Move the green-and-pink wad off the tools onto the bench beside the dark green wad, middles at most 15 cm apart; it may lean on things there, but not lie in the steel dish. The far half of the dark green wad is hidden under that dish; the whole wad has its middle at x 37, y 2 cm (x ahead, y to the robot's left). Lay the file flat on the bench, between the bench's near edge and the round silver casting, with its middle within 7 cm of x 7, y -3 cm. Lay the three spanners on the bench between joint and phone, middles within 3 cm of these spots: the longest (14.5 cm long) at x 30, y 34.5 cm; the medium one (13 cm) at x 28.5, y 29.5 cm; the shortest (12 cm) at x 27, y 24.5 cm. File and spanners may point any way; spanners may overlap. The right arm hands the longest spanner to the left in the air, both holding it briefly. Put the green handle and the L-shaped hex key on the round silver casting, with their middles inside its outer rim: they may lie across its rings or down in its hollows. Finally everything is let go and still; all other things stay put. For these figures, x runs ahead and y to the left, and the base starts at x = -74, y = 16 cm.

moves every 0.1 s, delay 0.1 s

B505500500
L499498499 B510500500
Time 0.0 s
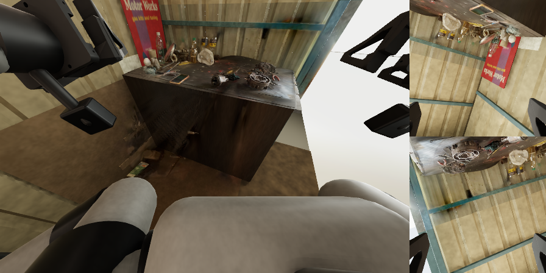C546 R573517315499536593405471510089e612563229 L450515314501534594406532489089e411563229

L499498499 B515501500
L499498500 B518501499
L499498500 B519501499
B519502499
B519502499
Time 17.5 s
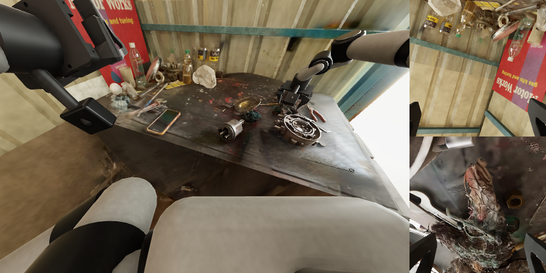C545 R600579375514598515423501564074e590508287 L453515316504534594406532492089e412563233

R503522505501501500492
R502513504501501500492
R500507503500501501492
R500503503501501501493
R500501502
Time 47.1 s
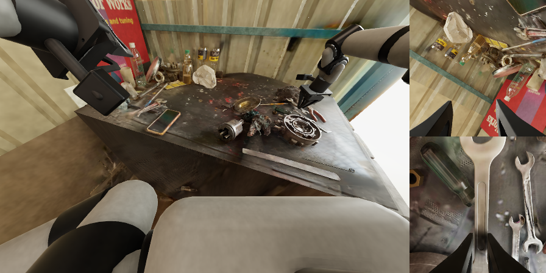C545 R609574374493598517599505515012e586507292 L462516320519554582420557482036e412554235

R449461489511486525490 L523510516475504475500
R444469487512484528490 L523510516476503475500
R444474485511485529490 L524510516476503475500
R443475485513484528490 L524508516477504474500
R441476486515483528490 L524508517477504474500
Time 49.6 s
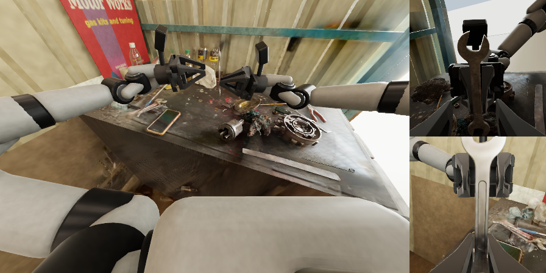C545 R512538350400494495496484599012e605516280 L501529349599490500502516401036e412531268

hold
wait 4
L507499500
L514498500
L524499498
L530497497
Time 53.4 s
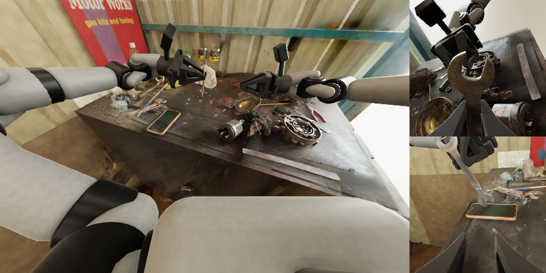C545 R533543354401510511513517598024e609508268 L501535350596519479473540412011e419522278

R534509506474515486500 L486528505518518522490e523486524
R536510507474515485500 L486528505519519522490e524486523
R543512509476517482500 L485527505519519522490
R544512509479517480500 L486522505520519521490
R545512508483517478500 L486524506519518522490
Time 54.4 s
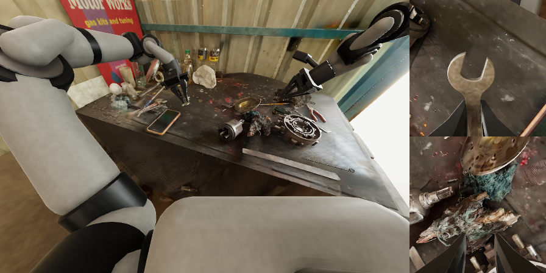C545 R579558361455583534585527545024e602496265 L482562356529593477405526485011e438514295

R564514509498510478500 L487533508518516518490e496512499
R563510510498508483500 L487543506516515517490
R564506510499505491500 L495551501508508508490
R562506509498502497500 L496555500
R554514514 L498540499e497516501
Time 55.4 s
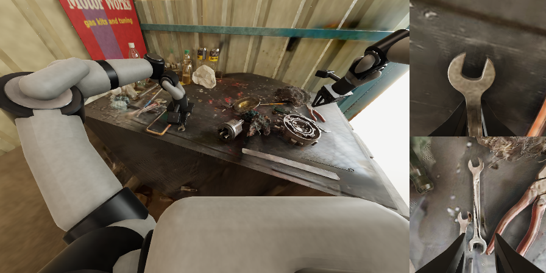C545 R627578372489593535596500529024e596507280 L476591359499600498401499516011e433527297

R498522508 L503498502501500499515e505483501
R500515507 L502496503501500501515
R501510505 L502497503501500500513
R499507504
R499505502 Le502492500
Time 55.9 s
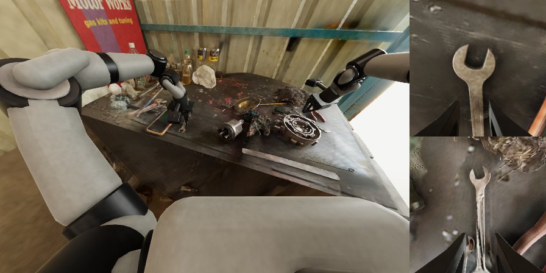C545 R625587375489593535596501529024e595513285 L477591360500600499401500516024e434523297

R501502501 Le502492500
hold
L501498501
hold
hold
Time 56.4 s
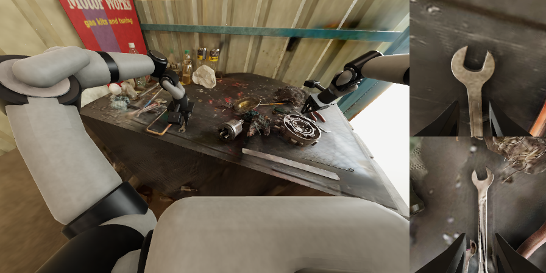C545 R625587375489593535596501529024e595513285 L477591360500600499401500515025e435522297

hold
hold
hold
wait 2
R499502504501500501500 L500489500
R498505507 L500476500
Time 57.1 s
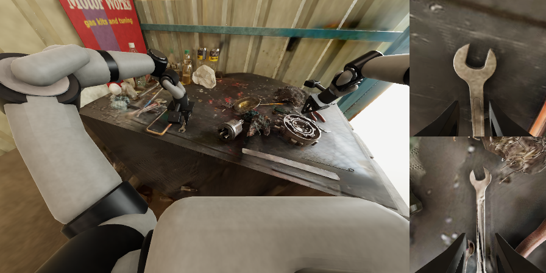C545 R625587376489593536596500529024e595514285 L477591360500600499401500515025e435520297

R497510506501499501500 L492456502503500500500
R495513505 L480445504505502500500
R496510503 L460451508508502499500
R498506502 L446462512510501498500
R499502501 L439469512511501498500
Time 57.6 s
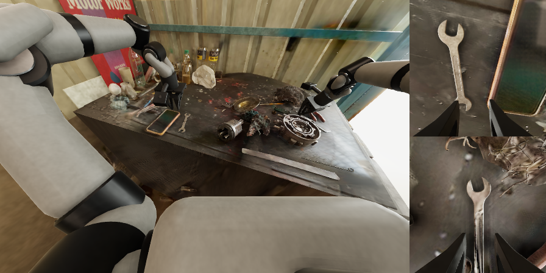C545 R625591378488592537596501530024e594516288 L467570362501600507402500517025e433513292

L443472510510502497500
R499500500500500500475 L444473510510503497500
R499500500500500500475 L445471510511503497500
R499501500500500500488 L456473507509503497500
R499501500500499500488 L463475505508502497500
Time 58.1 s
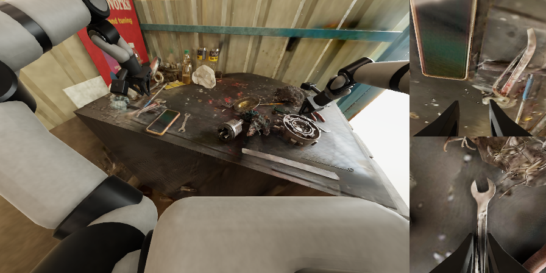C545 R625592379488592537596500530012e594517288 L439557369505597525402499521025e426516287

R499500500500500500488 L479488502504500498500e494492491
L493498499e498492495
L501498499
L502495501
L501498501
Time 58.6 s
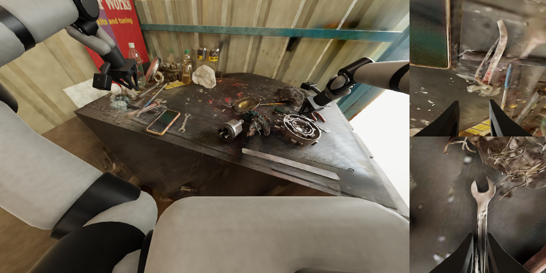C545 R625591379488592538596500530012e594517288 L432553370507596529402501521025e423515284

hold
hold
hold
hold
hold
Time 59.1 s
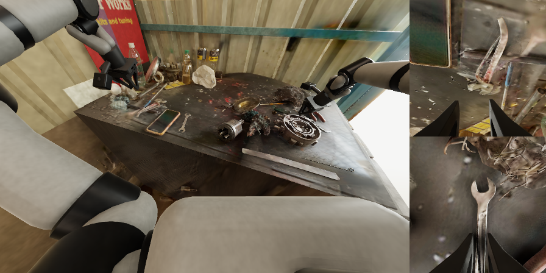C545 R625591379488592538596500529012e594516288 L432553370507595529402500521025e423515284

R500496500
R500492500
R500475499
R500457500
R487444500500493500490
R476444496500487500490
R455464492500478499490
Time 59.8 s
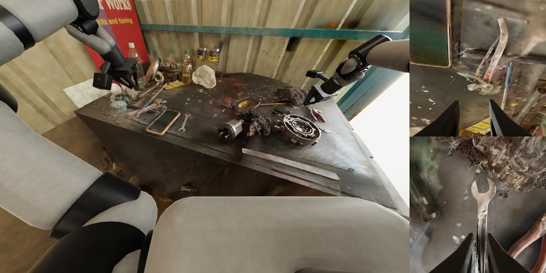C545 R622575378486592536594501535012e592510285 L432553370507595529402500521025e423515284

R440484490501471500490
R435496488500469501490
R438499486500469500490
R438498487500469499490
R436495488501469500490
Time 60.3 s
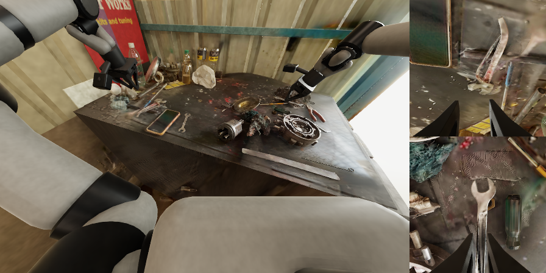C545 R591570374470592525565501576012e593502277 L432553370507595529402500521025e423515284

R435497488500468500490
R435500487499468500490
R433501487500467500490
R432500486500467500490
R432500486500468499490
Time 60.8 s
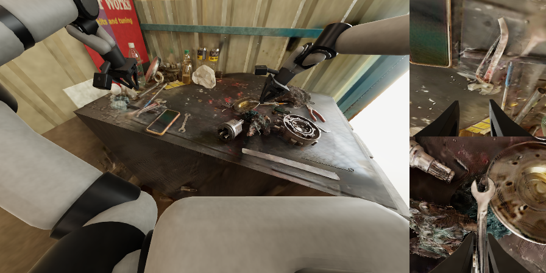C545 R559569369461592506516500599012e590500279 L432553370507595529402500521025e423515284

R431500487500468500490
R431501486499467500490
R433501486499467499490
R435503486499468499490
R436502487500468500490
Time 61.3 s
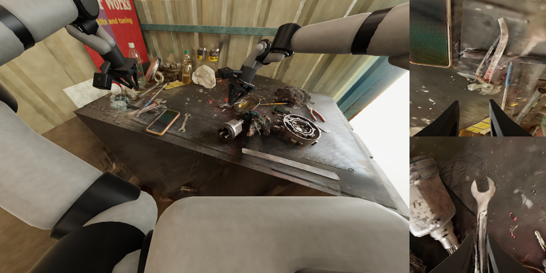C545 R525567364464592485460499592012e579503290 L432553370507595529402500521025e423515284

R435503487500468500490
R435504487499468499490
R443516487499472499490
R449529488499476499490
R473545492499486499490e466524511
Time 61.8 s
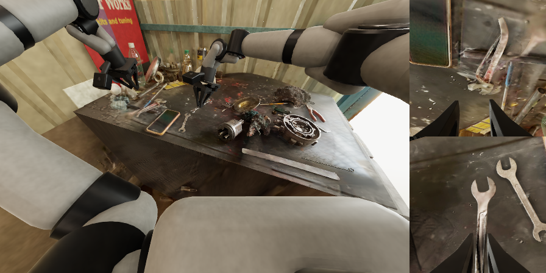C545 R494570359476592470419498559012e560511302 L432553370507595529402500521025e423515284

R490552495499495500490e482521506
R499540499
R502527502
R502517501
R500510499
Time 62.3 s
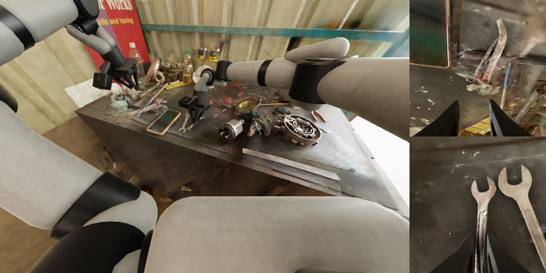C545 R489588357480591465414500550012e553520307 L432552368506595529402500519025e425514282

R500505499
R501502501
R501501501501499499514
R501501500500499499514
R501501500500499499512
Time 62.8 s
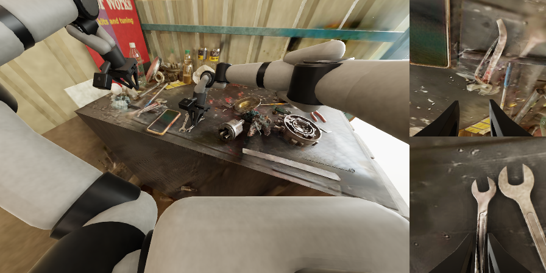C545 R489590357480592466413500550018e553521307 L432552368506595529402500519025e425514282

hold
hold
hold
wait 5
R500491500
R500483500
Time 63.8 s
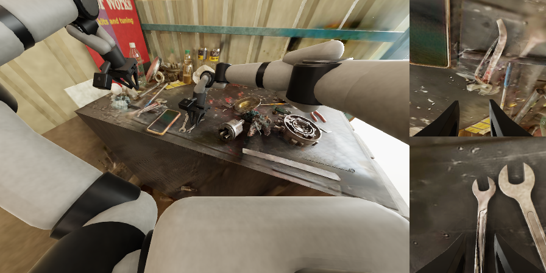C545 R489590357481592466413500549024e553520307 L432552368506595529402500519025e425514282

R500464500
R500450500
R521451502502512499500
R541460502502523497500
R562478507503531496500
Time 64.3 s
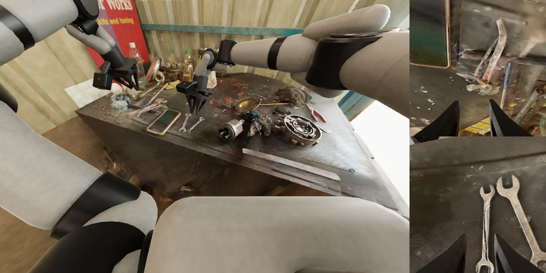C545 R492572356480592467417502556024e558510303 L432552368506595529402500519025e425514282

R569489509503534496500e542465466
R570497505502534496500e536471466
R566495505503534496500
R562493503504533496500
R563495503504533496500
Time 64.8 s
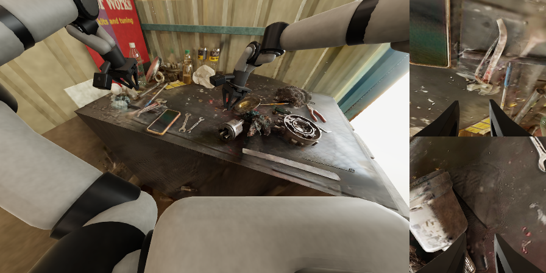C545 R526569359474595485463504593024e577495288 L432552368506595529402500519025e425514282

R567498502503534496500
R566498502502534496500
R564498502500534496500
R563499501499533496500
R565500501498533496500
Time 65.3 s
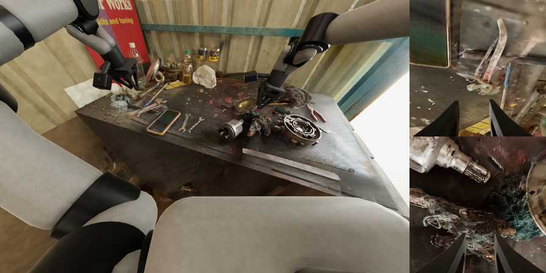C545 R559568360479598502521503598024e586491277 L432552368506595529402500519025e425514282

R569499503498535496500
R569500502497535496500
R567501501496534497500
R567504500496534497500
R565504500496534496500
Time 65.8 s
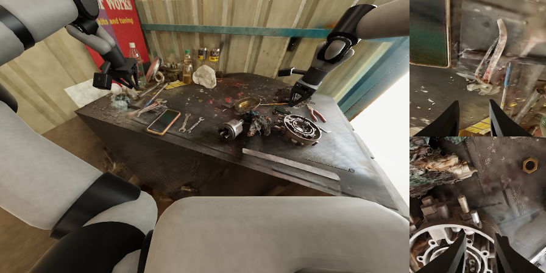C545 R594567362489599508574503568024e588493277 L432552368506595529402500519025e425514282

R560505501496532497500
R558507502496532497500
R544525500496524498500
R525542501497515499500
R506545500497506500500
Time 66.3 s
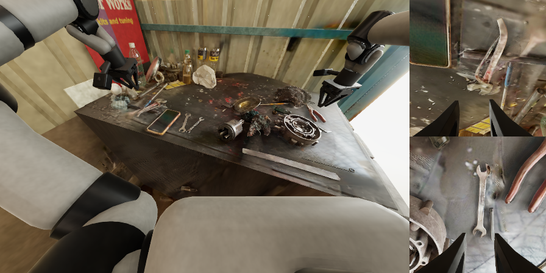C545 R624571363499600507598499522024e585502288 L432552368506595529402500519025e425514282

R499537500498502500500
R499524500
R499517500
R499513501
R497510501
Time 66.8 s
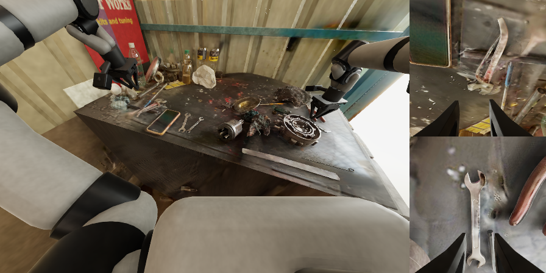C545 R625585360500600505599499516024e584510290 L432553370507595529402500521025e423515284

R498507499
R499502500
R498501501
R498501501
R498501500
R499502500
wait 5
R498504502
R497507503502500501500
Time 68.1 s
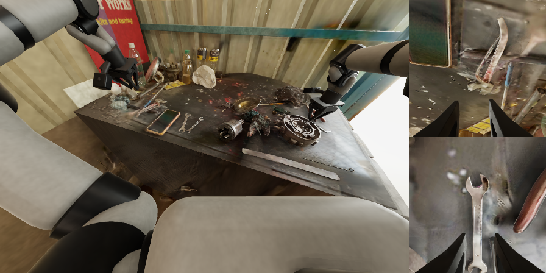C545 R625587360500600505599500516024e585511291 L432553370507595529402500521025e423515284

R499511503
R498512502
R501510500
R500506500
R501502500
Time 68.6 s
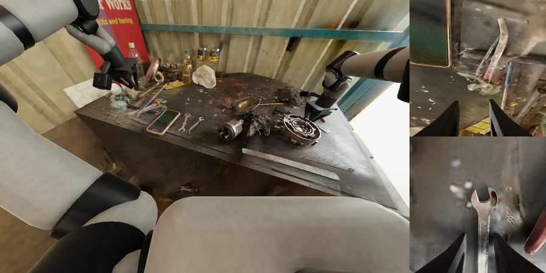C545 R624592362499600506599500517024e585513291 L432553370507595529402500521025e423515284

R501502500
R501502500500500500475
R501502500500500500475
R502500498500500499489
R502500498500500499492
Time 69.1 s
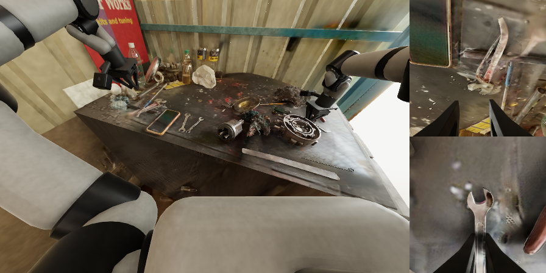C545 R623592362499600507599500517008e585513291 L432553370507595529402500521025e423515284

R500499499500500500492
R501500499500501500492
hold
hold
hold
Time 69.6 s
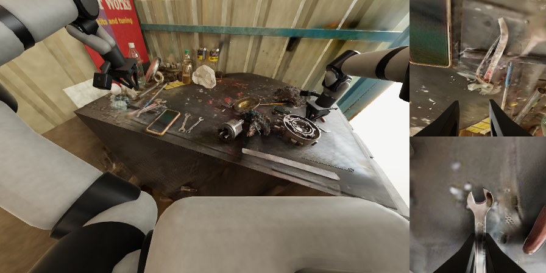C545 R623592362499600507599500516008e585512291 L432553370507595529402500521025e423515284

hold
R500495499
R500490500
R500472499
R501453499
R487443500500492499492
R473443499500484499492
R450465498501473501492
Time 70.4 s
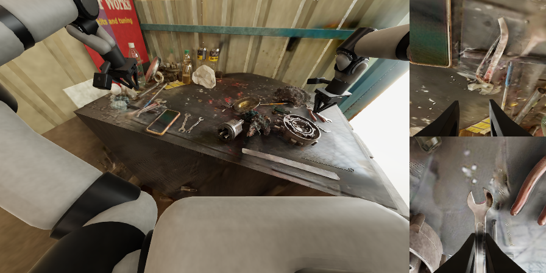C545 R621575361499600506597500522008e584505287 L432553370507595529402500521025e423515284

R441484497501466500492
R438494494501465500492
R441497494501465500492
R441496495501465499492
R440495495501465499492
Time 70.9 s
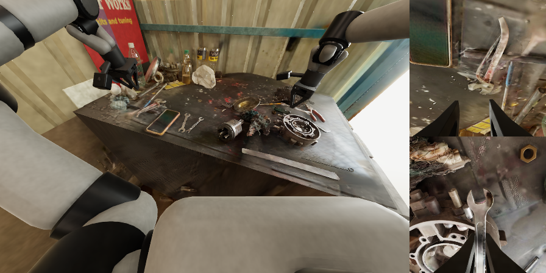C545 R589569360494600504567501574008e584493276 L432553370507595529402500521025e423515284

R438497494500464500492
R438499493499464500492
R437499494500464499492
R436500494500464499492
R434499494500463499492
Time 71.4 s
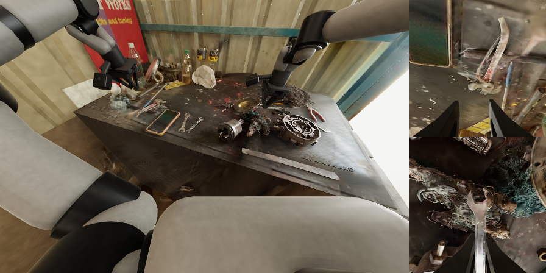C545 R559568358492600501510500599008e580489274 L432553370507595529402500521025e423515284

R435499493500463499492
R435500492499464499492
R435501493499464499492
R436503493499464499492
R438503495500464499492
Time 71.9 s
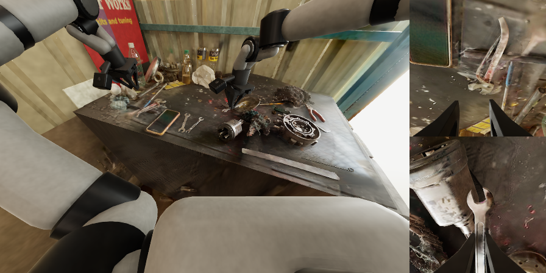C545 R525567355493600497446499584008e571490282 L432553370507595529402500521025e423515284

R445513496500468499492
R450526495499471499492
R471543496499483499492
R489553498499494499492
R499544500
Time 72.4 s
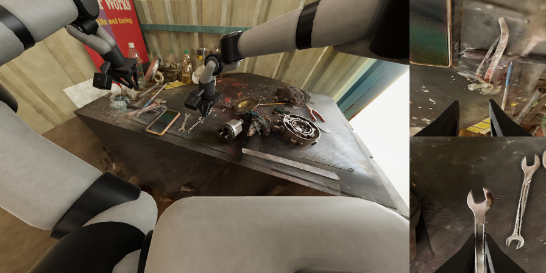C545 R501578353496600493414500551008e560498293 L432553370507595529402500521025e423515284

R502532503
R501517504
R500509504
R500504503e503504502
R501501504
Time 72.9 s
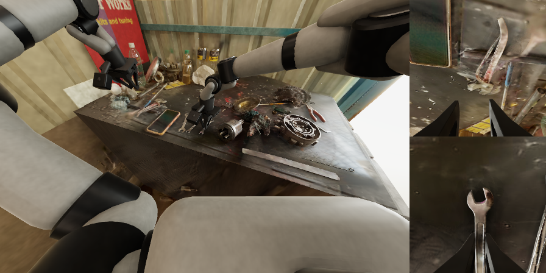C545 R501591353496600492414500551008e559504297 L432553370507595529402500521025e423515284

R501500502501501500518
R502500502501501500518
R502500501501500499514
R502501501
hold
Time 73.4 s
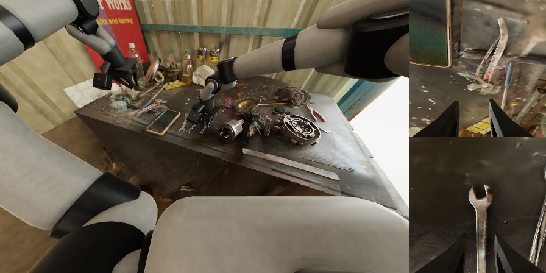C545 R501591354496600494414500551024e560504297 L432553370507595529402500521025e423515284

hold
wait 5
R500491500
R500482500
R500462501500501501500
R501448501
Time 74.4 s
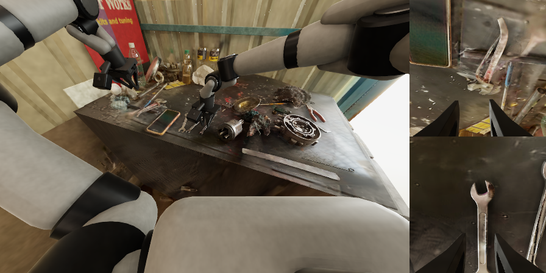C545 R502587354497600494415500552024e561502295 L432553370507595529402500521025e423515284

R522449506499511502510
R543459511498521503510
R562478517498530503506
R569494518497534503500
R567501516496534504500
